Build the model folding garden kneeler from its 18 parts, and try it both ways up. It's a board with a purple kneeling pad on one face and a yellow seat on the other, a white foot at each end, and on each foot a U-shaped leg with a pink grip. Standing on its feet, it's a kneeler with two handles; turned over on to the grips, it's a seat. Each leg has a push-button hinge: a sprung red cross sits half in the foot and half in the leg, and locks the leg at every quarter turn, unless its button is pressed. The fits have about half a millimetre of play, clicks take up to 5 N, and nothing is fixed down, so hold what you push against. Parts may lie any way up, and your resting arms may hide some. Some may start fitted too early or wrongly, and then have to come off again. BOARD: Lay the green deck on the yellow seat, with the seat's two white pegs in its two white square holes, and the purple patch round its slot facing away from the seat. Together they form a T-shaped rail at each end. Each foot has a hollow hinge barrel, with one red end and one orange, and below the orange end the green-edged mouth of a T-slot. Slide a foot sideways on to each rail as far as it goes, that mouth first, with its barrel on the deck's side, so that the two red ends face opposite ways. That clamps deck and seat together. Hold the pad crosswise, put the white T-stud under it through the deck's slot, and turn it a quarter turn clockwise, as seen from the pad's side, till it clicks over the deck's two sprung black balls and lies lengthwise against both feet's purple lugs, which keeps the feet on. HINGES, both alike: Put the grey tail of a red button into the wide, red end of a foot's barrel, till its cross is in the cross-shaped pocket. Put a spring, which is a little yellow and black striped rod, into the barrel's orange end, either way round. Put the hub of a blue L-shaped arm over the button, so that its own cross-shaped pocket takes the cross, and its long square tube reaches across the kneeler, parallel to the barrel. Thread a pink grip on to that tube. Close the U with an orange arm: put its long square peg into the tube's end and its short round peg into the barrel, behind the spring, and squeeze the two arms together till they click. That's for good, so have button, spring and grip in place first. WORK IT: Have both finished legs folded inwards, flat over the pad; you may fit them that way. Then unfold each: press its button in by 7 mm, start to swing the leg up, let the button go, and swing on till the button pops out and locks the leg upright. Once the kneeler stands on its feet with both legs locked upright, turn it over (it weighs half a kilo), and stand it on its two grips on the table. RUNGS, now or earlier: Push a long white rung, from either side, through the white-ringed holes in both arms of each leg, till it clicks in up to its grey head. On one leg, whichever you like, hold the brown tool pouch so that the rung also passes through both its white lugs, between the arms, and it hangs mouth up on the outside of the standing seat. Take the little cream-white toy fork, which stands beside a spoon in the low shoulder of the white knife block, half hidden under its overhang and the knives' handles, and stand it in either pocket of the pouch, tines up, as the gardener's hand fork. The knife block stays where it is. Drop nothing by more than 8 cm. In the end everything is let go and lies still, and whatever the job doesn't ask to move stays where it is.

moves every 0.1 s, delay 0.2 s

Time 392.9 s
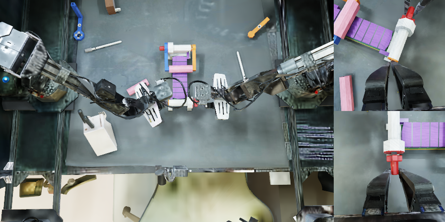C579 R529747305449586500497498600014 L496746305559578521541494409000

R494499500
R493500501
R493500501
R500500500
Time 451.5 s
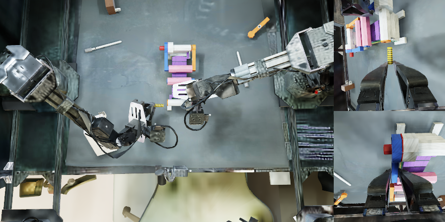C579 R522746320499597525400499498012 L485744303549565558498568427010

L502498506
L502498505
L502498505
L501499503
L500499502
hold
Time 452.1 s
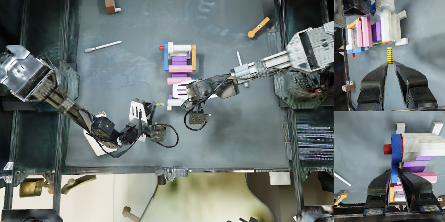C579 R522746320499597525400499498012 L486744304549564559498569427010

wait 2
L500499500500501496492
L501500500500502493492
L501501500500505487492
L501501499500508483492
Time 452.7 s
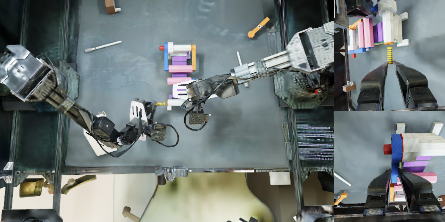C579 R522746320499597525400499498012 L487743304551562559500569428010

L500501498500510481492
L500499497500511480492
L501499498500511480492
L500499499501511480492
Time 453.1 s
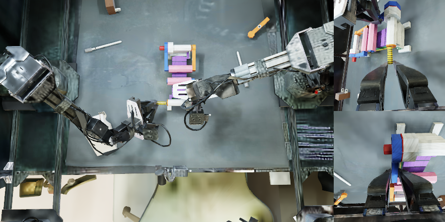C579 R522746320499597525400499498012 L488744305567550555510568427010

L500502500502511481492
L500502500503511481492
L498503500503510481492
L497504501502510481492
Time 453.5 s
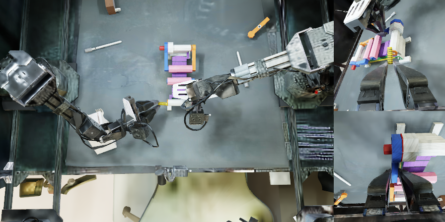C579 R522746320499597525400499498012 L490743304584530546519563425010

L497504502503510481492
L500500500500500500492
L500500500500500500492
hold
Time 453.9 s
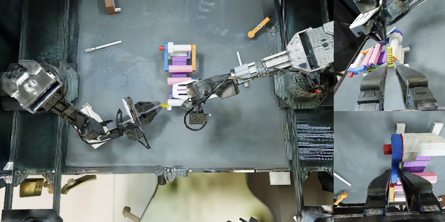C579 R522746320499597525400499498012 L492742303590516540523560423010

hold
hold
L498501501
L499500502500501497492
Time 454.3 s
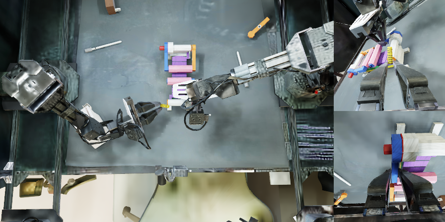C579 R522746320499597525400499498012 L492742302591516539523560423010

L500500501500502494492
L500502502500505488492
L499503504501507483492
L500500500500500500492
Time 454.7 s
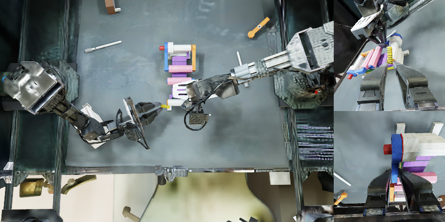C579 R522746320499597525400499498012 L493741302592511538525558422010

L500500500500500500492
L500502500498499502492
L500497500498500498492
hold
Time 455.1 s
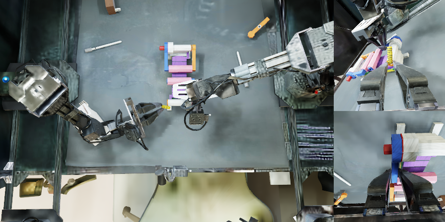C579 R522746320499597525400499498012 L493741301593507536526557422010

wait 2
L500500500499501496492
L500500500499503493492
L500501501500505488492
L500502504501506484492
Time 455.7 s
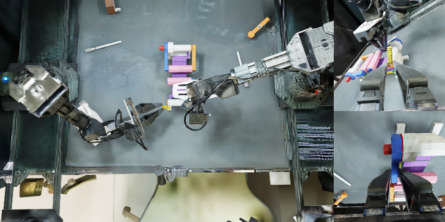C579 R522746320499597525400499498012 L494740301594504535528554420010

L499504506502506481492
L498507508503506481492
L498506507502507481492
L498506506502507481492
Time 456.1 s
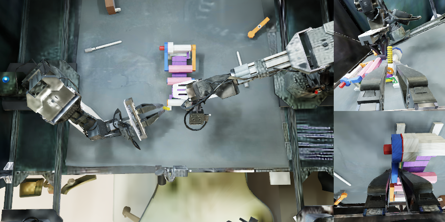C579 R522746320499597525400499498012 L495739300595484528532546417010

L499504505501507480492
L499506505501506480492
L500500500500500500492
L500500500500500500492
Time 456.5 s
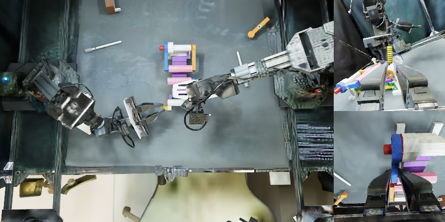C579 R522746320499597525400499498012 L495737300592467521534540415009

L498500500
L498501500
L499502501
L499502500
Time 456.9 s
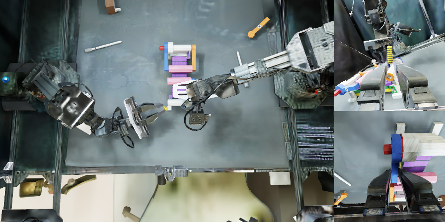C579 R522746320499597525400499498012 L495736299591465521534539415009

L499502501
hold
hold
hold
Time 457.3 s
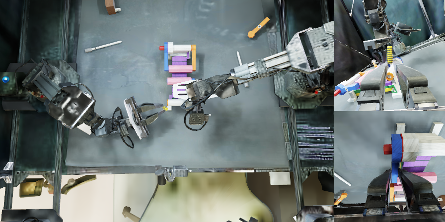C579 R522746320499597525400499498012 L495737299591465521534539415009

hold
L499501500500501497492
L499501501500502493492
L500501501500505487492
L502505504500506483492
L500500500500500500492
L500500500500500500492
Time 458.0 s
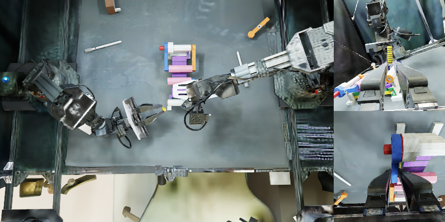C579 R522746320499597525400499498012 L494734298589459519534536413009

L498497499501501497492
L500497499
hold
hold
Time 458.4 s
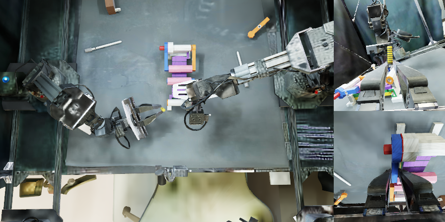C579 R522746320499597525400499498012 L494734298589459518534537413009

hold
hold
L501500502500500497492
L501501502500502494492
L501502502499504487492
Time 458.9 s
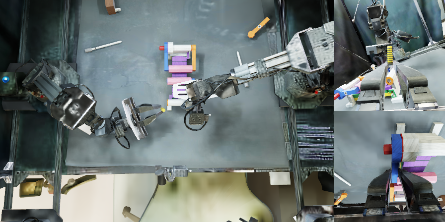C579 R522746320499597525400499498012 L494734298589458517534537413009

L502505503500503490492
L500500500500500500492
L500500500
hold
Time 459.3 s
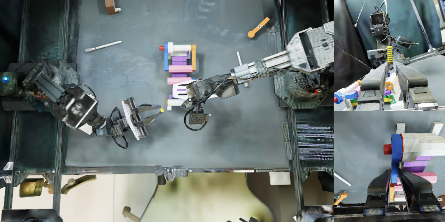C579 R522746320499597525400499498012 L493731297587453515534533412009

hold
hold
L500501501500501497492
L500501500500503493492
L500501502500502494492
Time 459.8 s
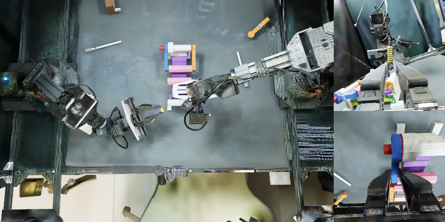C579 R522746320499597525400499498012 L493731297587452515534533412009

L500500500500500500492
L500500500
L500498499
L499497499
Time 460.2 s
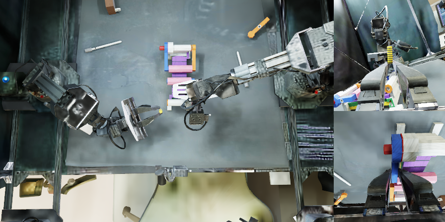C579 R522746320499597525400499498012 L493730296585449513533531411009

L499497498
L499497499
L499496499
L499497499
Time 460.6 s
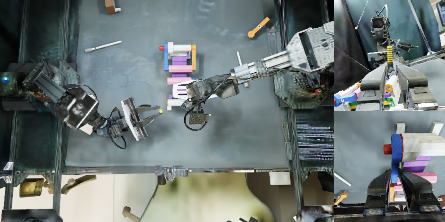C579 R522746320499597525400499498012 L493730296585449514533532411009

L499497498500502496492
L500497499500502496492
L500498499500501497492
L502502502
L502503502
L502504502
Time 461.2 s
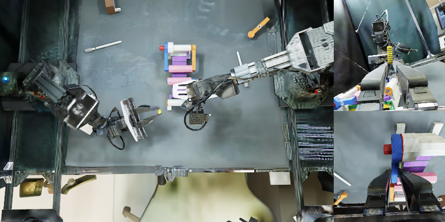C579 R522746320499597525400499498012 L492728295584446512533532411009

L502504502
L502504502
L502504501
L502503502
L502503502
L502503502
L502503502
L502503502
L502503502
L502503502
L502503502
L502503502
L502503502
L502503502
L502503502
L508499508499500501492
L513495514499500502492
L519492524497499508492
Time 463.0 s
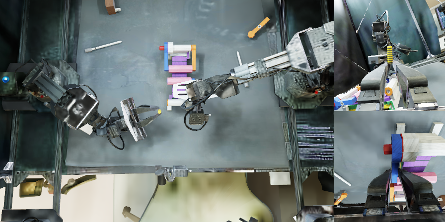C579 R522746320499597525400499498012 L492728295584446512532531411009

L521485527496499513492
L516485523494500517492
L511489519494501520492
L507493516494501521492
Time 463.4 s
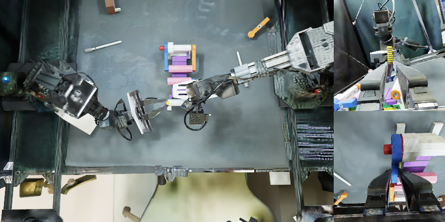C579 R522746320499597525400499498012 L499727303589456515530530410009

L505495514494501521492
L504496518493500521492
R497500499 L504496522493498521492
R497500498 L502498527493496521492
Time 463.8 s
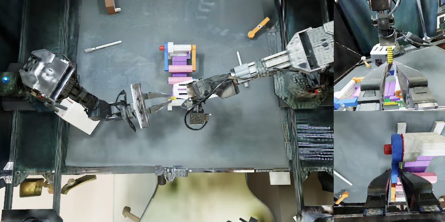C579 R523746320500597525400501499012 L501726305598482513518530406009

R497500497 L500501529493495521492
R498500496 L498504530493494521492
R498500494 L497506530493494522492
R498500492 L495508529492494522492
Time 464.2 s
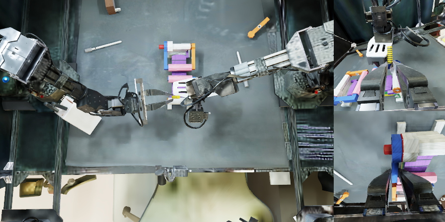C579 R523746322501597525400500501012 L502726306599508510507527404009

R498500490 L495509526492493522492
R498500489499497501490 L494509525491493521492
R498500490 L493505514491495520492
R499500490 L492506511491495520492
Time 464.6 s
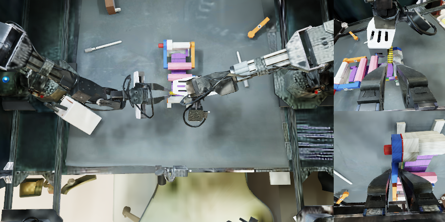C579 R523746322500597526400500501012 L499730311593536510502523403010

R500500492 L492505506490496519492
L491504493490499517492
R499500504 L494501489490499511492
R500501504 L495500489490498510492
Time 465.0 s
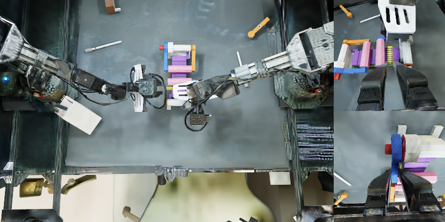C579 R522746319499597525400500498012 L495735315579560511501517401009

R499500504 L496498491493499507492
R500500504 L493500488492499511492
R500500503 L490502486491499514492
R500500503 L486506482490499516492
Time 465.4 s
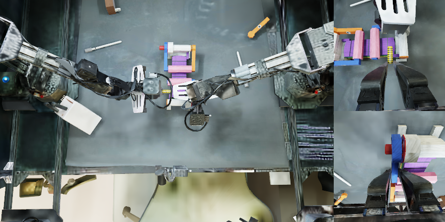C579 R522746319499597525400500498012 L492737314569572508500511401009

R500500503 L486508481491498514492
L489508481493499511492
L494504484495501506492
L497502485497502503492
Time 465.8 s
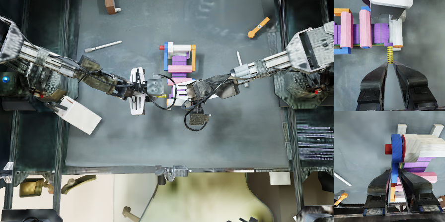C579 R522746319499597525400500498012 L487741310554584503501503400009

L500502485498502501492
L500503485
L501502485498502500492
L501500488
